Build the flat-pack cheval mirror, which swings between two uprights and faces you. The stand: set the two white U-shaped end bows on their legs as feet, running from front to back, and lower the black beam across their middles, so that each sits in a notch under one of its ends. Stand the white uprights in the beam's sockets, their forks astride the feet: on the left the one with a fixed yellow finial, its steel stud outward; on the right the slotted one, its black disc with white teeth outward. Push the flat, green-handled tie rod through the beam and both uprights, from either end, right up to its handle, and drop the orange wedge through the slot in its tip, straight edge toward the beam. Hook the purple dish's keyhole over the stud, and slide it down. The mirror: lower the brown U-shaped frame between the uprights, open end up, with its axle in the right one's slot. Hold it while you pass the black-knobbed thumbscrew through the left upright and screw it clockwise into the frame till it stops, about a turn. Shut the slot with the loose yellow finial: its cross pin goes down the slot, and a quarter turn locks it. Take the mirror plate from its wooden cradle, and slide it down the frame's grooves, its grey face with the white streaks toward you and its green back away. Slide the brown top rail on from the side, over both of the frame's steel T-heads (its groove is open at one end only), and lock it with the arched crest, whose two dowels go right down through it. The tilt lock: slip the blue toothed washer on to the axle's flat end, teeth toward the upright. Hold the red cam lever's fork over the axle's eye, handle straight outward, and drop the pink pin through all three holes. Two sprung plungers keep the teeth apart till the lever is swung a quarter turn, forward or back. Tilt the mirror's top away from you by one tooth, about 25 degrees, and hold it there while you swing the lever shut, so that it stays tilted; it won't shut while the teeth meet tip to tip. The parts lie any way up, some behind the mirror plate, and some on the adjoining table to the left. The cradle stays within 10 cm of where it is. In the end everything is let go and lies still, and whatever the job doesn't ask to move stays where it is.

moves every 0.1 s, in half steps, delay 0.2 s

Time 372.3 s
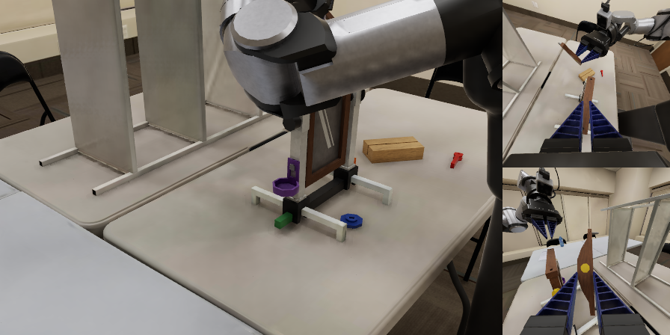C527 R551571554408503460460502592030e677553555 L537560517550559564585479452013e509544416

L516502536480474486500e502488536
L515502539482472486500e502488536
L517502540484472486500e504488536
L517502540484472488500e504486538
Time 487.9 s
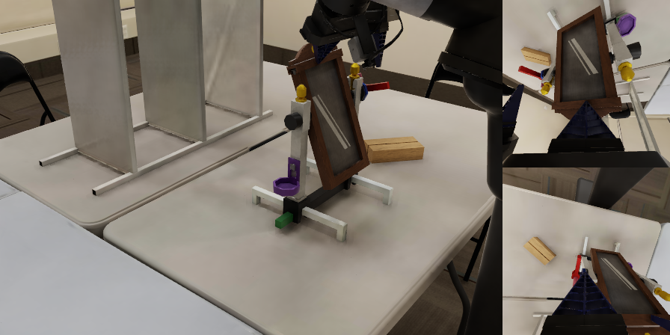C527 R571584536513597479452488413000e629504560 L536577520485587547411509455000e513507429

R500508496498496500500 L498504500
R500508496 L498506500
R498508496498496502500 L496506502
R498508496 L496504502
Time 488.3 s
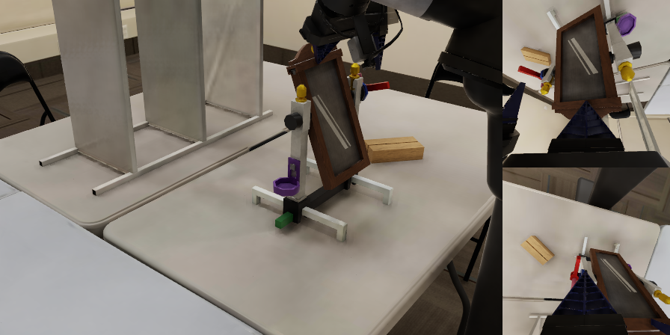C527 R571585536513597479454486412000e629505560 L536577520485587547411509455000e513507429

R500508496498496500500 L498504500
R500508496 L498504500
R498506496498498500500 L498504500
R498504498 L498504500
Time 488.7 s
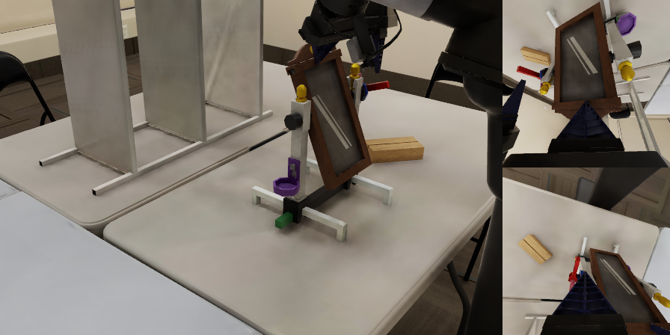C527 R570587535512597478457485411000e629506560 L535577520485587547411509455000e513508430

L498504500
L498504500
hold
hold
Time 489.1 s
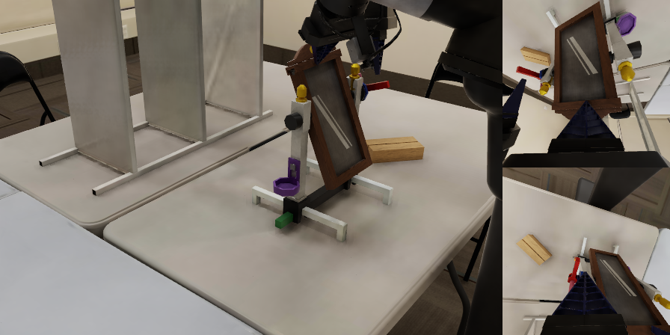C527 R570588535513597477457485411000e629506560 L535577520485587547411509455000e512508429

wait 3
R500502498
R500506498
R502508498
R504508500
R506508499
R504508500
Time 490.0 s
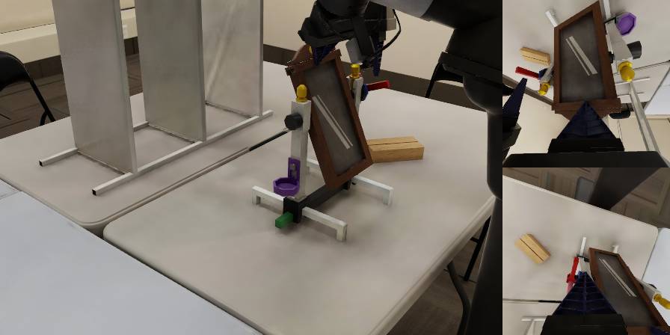C527 R570588534512597477457484411000e629507560 L535578520485587547411509455000e512508430

R504508500
R504508500
R504508500
R504508500
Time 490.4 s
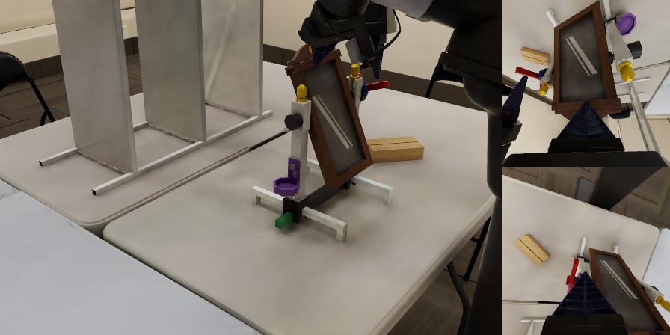C527 R570590534512597477457484411000e629507561 L535578520485587547411509455000e512508430

R504508500
R504506500
R504506500
R504508500
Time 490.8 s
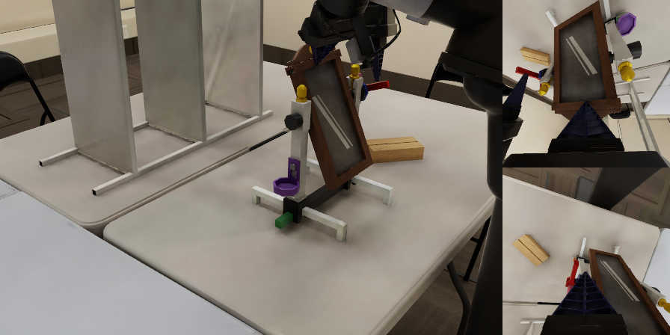C527 R571591534512597477457484411000e629508561 L535578520485587547411509455000e512508430

R506510499
R506510499
R504508500
R504506500
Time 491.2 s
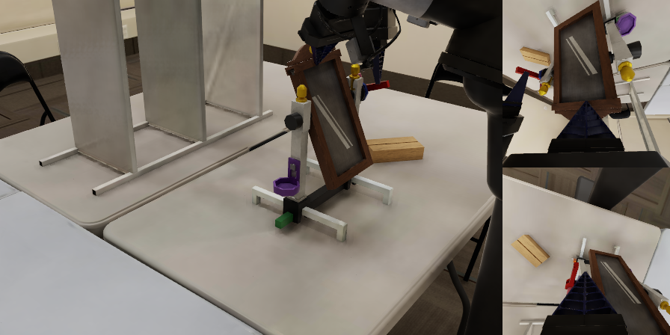C527 R571593534512597477457484411000e629508561 L535578520485587547411509455000e512508430

R506504503
R507502505
R507500507
R507500505
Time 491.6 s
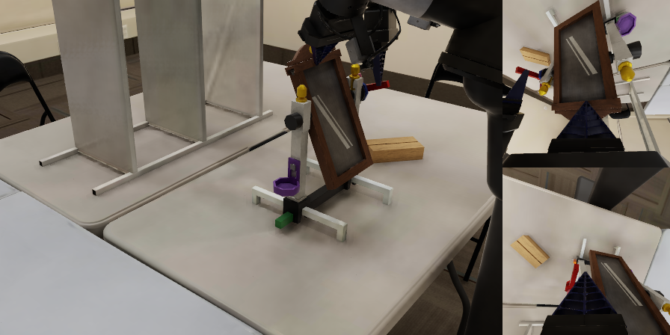C527 R571593534512596477457484411000e629508561 L535578520485587547411509455000e512508430

R507502505
R509502505500498502500
R511500507
R509500507
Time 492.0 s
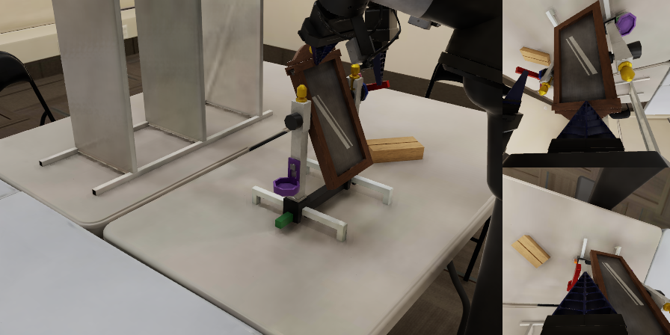C527 R572593535512597477457484411000e630508561 L535578520485587547411509455000e512508430

R509500505500500502500
R509500507
R509500505
R507500505500498502500
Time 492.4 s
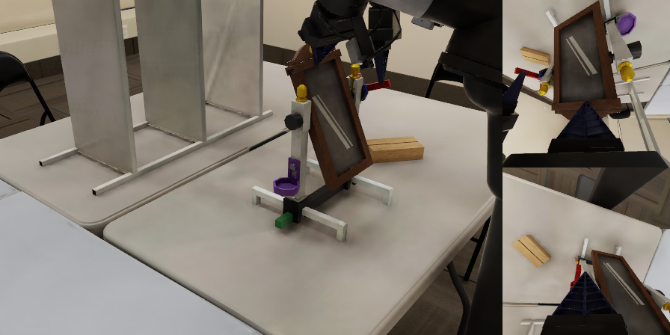C527 R573593536510597477458483411000e633508562 L535578520485587547411509455000e512508430

R507502505
R507502507
R507500507500500502500
R507500507
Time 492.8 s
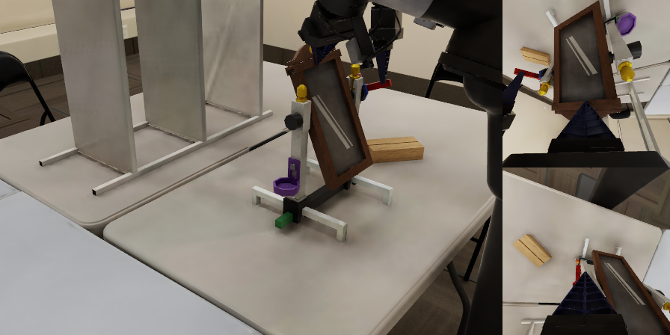C527 R574593537509597476459482411000e635508562 L535578520485587547411509455000e512508430

R507502505500498502500
R507502505
R507500507500500502500
R507500507
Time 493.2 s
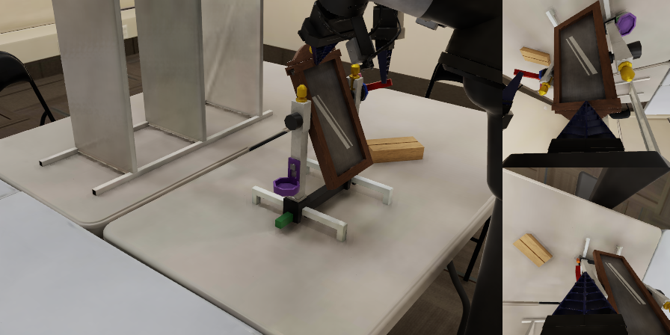C527 R575593538508597476459481411000e637508563 L535578520485587547411509455000e512508430

R507500507500498502500
R505502507
R505502507498500502500
R505502507
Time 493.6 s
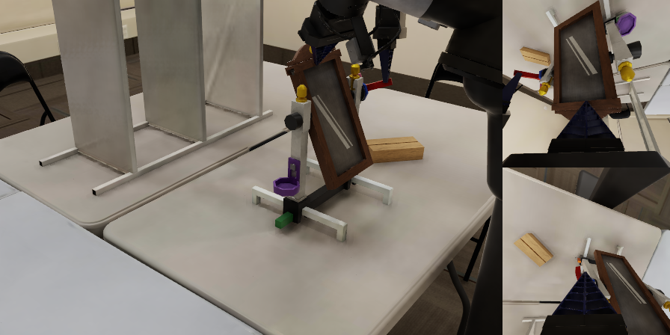C527 R576593539507597476460481410000e639508563 L535578520485587547411509455000e512508430

R505500507500500502500
R503500506
R505500507500500504500
R505500505
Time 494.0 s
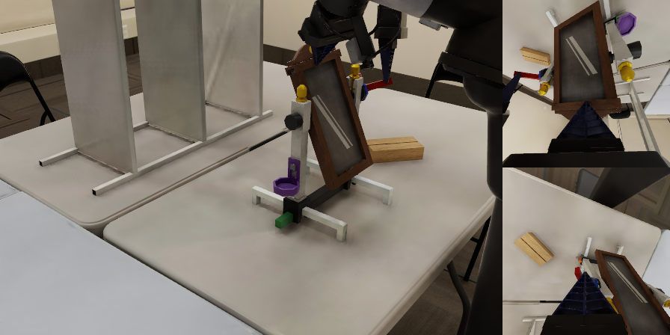C527 R577594541505597476461480410000e641508563 L535578520485587547411509455000e512508430

R505502505
R503502506500498502500
R503502508
R503502508498500502500
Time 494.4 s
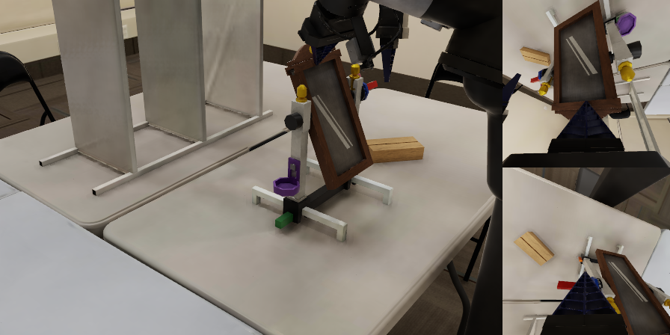C527 R577594542504597476461479410000e642508564 L535578520485587547411509455000e512508430

R503502508
R503500510500500502500
R503500508
R503502508500500502500
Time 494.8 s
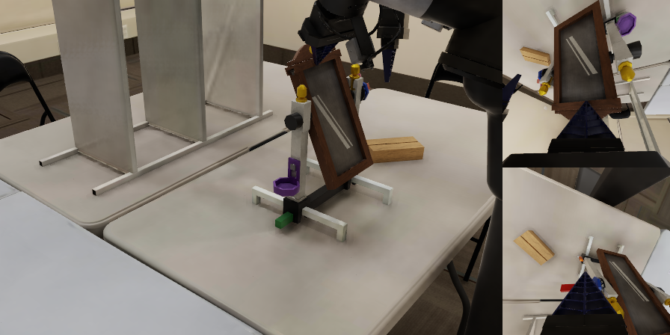C527 R578594543502597475462478410000e644509564 L535578520485587547411509455000e512508430

R501502508500498504500
R501502510
R503502508
R501502510498500502500
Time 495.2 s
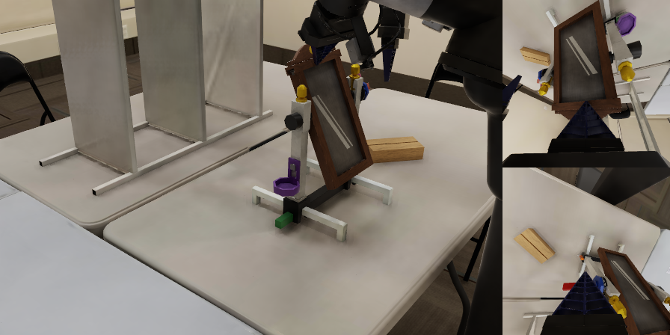C527 R578595545501597475463477410000e645509564 L535578520485587547411509455000e512508430

R501502510
R501502508
R501500506500500502500
R501500506
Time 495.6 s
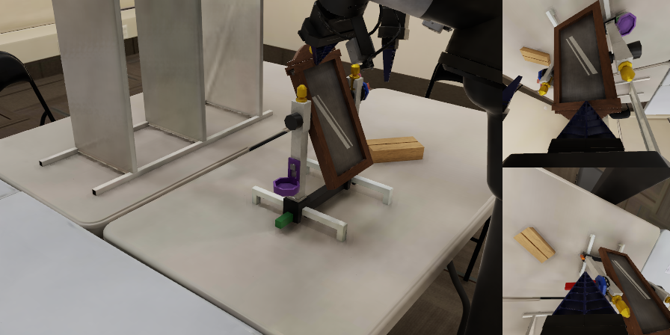C527 R578595546500597474464476410000e646510564 L535578520485587547411509455000e512508430

R501502506500500502500
R501502508
R501502510500500502500
R499502510498500504500
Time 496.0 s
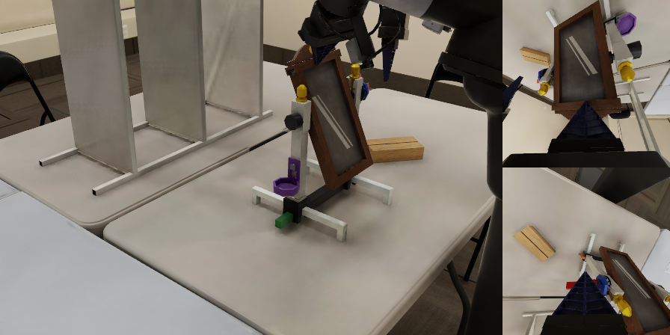C527 R578595547499597474465475410000e647510564 L535578520485587547411509455000e512508430

R499502508
R501502508
R501502506
R499502506500500502500
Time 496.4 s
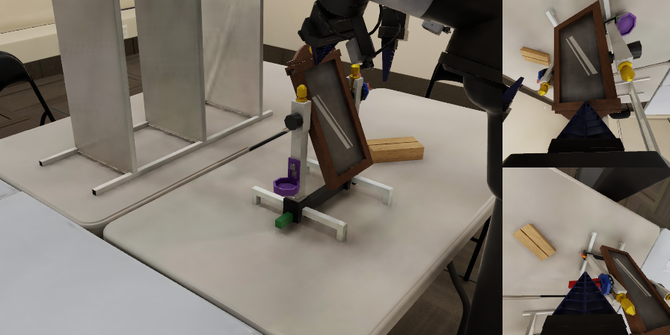C527 R578596549497596474466474410000e648510564 L535578520485587547411509455000e512508430

R499502506
R499502508500500502500
R497502508
R497502508498500504500
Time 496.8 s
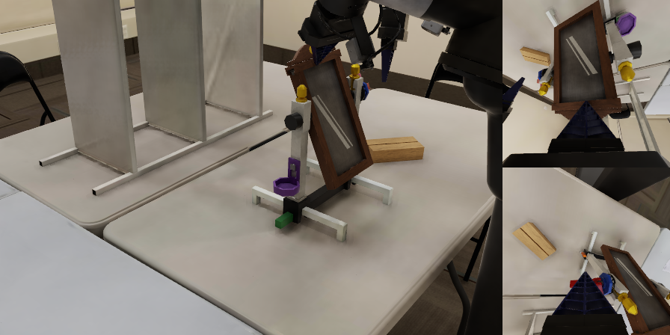C527 R578596549496596474466474410000e648511565 L535578520485587547411509455000e512508430

R499502508
R501502508
R499502506
R497502506500500502500
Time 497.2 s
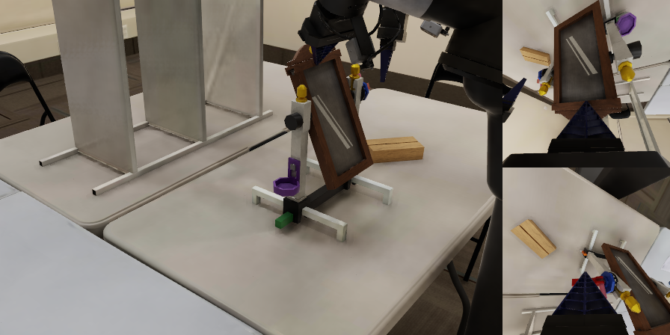C527 R577597551494596473467473410000e649511565 L535578520485587547411509455000e512508430

R496502504
R497502506500500502500
R497504506498500502500
R497504506498500502500
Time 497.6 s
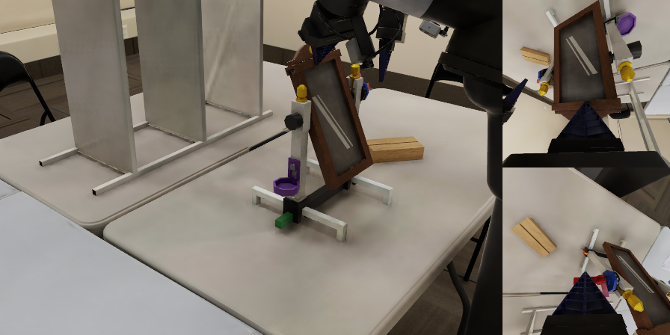C527 R577597552493596473468472410000e649512565 L535578520485587547411509455000e512508430

R497504506
R496502504500500504500
hold
R500502502
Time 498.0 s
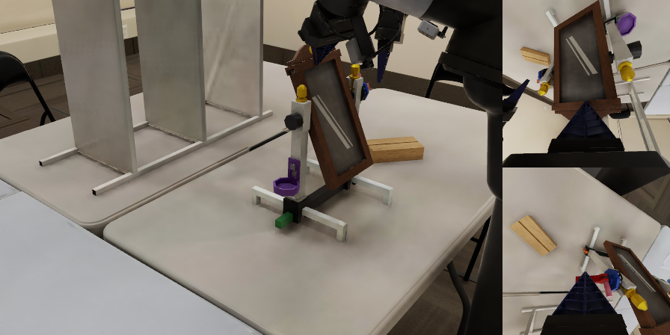C527 R576598554491596473468471410000e649512565 L535578520485587547411509455000e512508430

R496502504500498502500
R495504505
R495504505
R496504504498500502500
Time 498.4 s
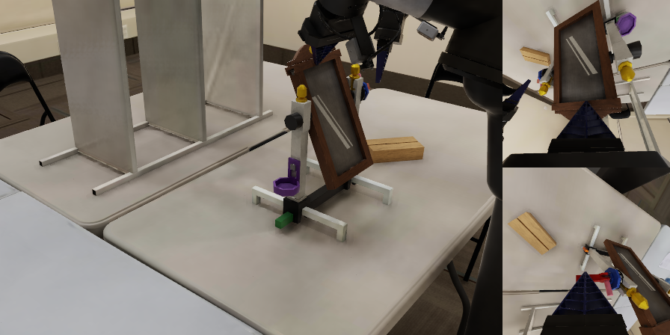C527 R575599554490596473469471409000e649513565 L535578520485587547411509455000e512508430

R496502504
R497502506498500502500
R496502504
R496502502
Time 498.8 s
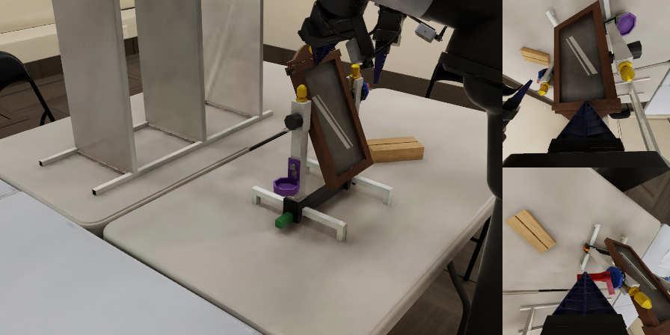C527 R574599555489595472470470410000e649513565 L535578520485587547411509455000e512508430

R494502503500500502500
R494502503
R494504503500498502500
R494504503
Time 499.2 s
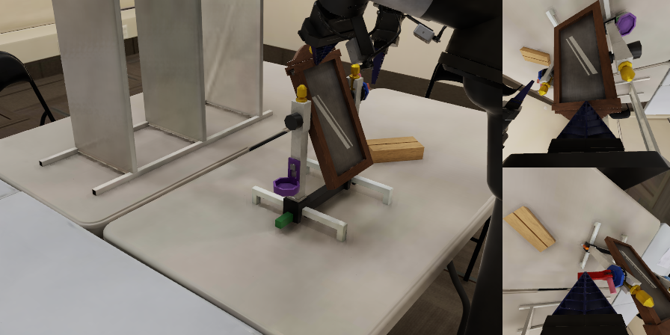C527 R573600556488595471471469410000e649514565 L535578520485587547411509455000e512508430

R495504505498500502500
R495502505
R496502502
R496502500500500502500
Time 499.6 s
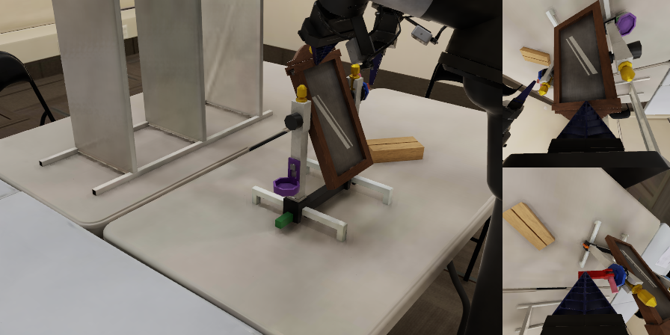C527 R572601557487595471472468409000e648515565 L535578520485587547411509455000e512508430

R494502501
R494502503500498502500
R494502503498498504500
R494504503
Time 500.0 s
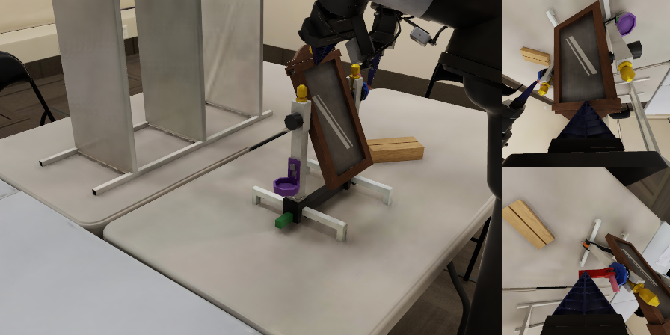C527 R571601557485595471472468409000e648515566 L535578520485587547411509455000e512508430

R494504503
R492502503500500502500
R492502501
R494502501500500504500
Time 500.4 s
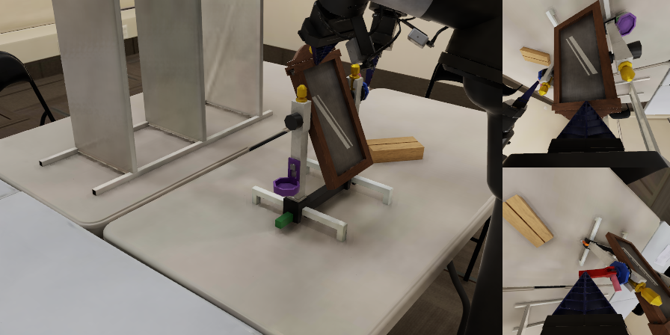C527 R570602558484594470474467409000e647516566 L535578520485587547411509455000e512508430

R494502501
R496504500498498502500
R492504501
R492502501500500502500
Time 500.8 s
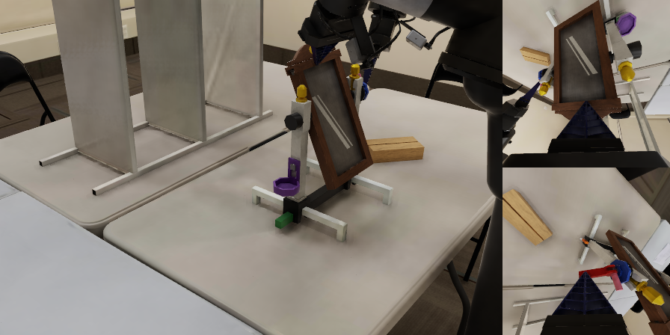C527 R568602558482594470475466409000e647516566 L535578520485587547411509455000e512508430

R494500501
R496502498498500502500
R494504499
R494502501500500502500
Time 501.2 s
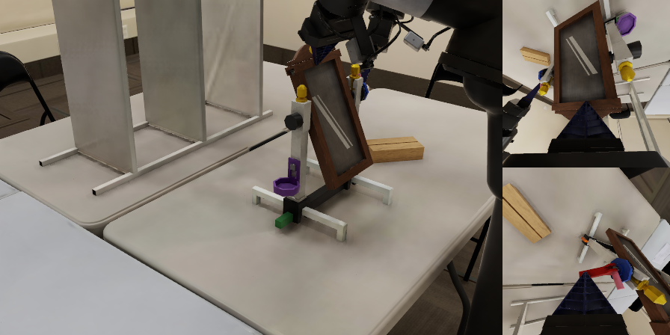C527 R567603558481593470476465409000e646517566 L535578520485587547411509455000e512508430

R492502499500498504500
R492502499
R494502499
R494500499498500502500
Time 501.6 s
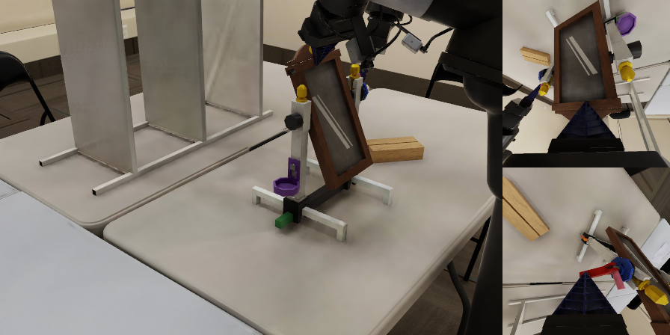C527 R566603558479593469477465409000e646518566 L535578520485587547411509455000e512508430

R494502499
R494502499500500504500
R492502497
R494502497
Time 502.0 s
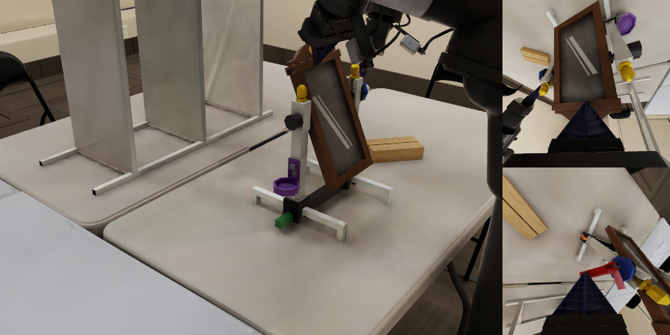C527 R565604558478592468477464410000e645519566 L535578520485587547411509455000e512508430

R494502497498498502500
R492500499
R494502499
R494500497500500502500
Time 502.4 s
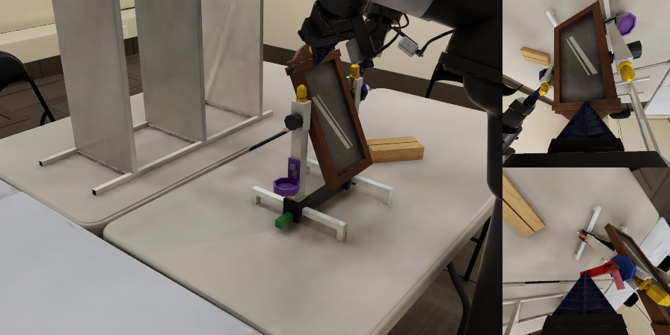C527 R563604557477592468479463409000e645519566 L535578520485587547411509455000e512508430

R494500497500500504500
R494502497
R496502496498498502500
R494502497
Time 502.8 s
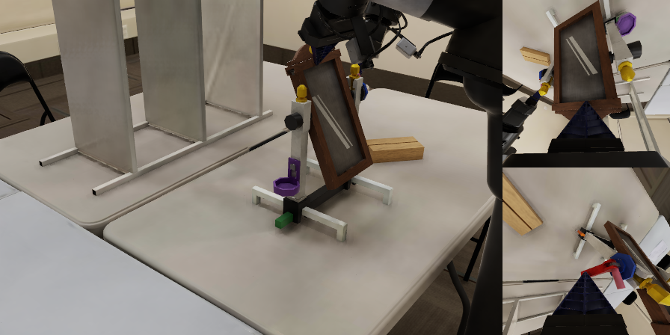C527 R561604557475591468479463410000e645520566 L535578520485587547411509455000e512508430

R494502497500500502500
R494500497
R495500495498500502500
R495502495
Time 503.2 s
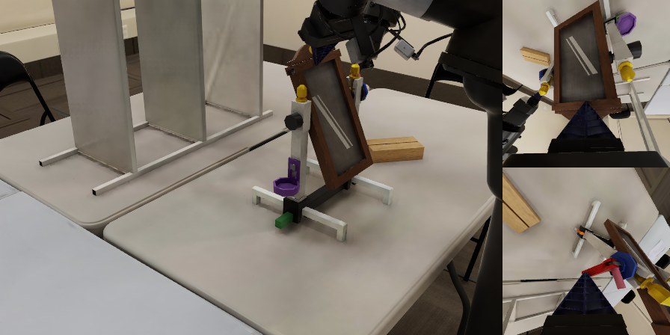C527 R560605556474591467481462410000e644520566 L535578520485587547411509455000e512508430

R493502493500498502500
R493500495500498504500
R495500495
R497500494
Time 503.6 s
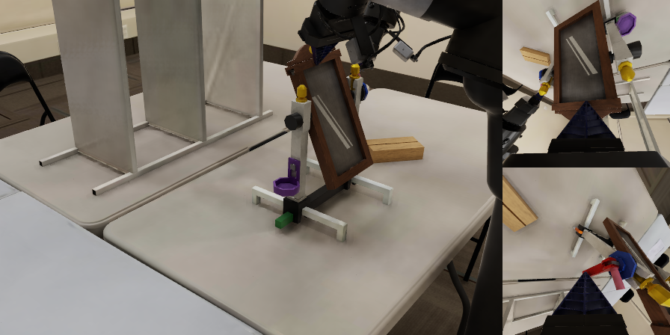C527 R559605555472590467482461410000e644521566 L535578520485587547411509455000e512508430

R495500493498500502500
R495500495
R500500496
hold
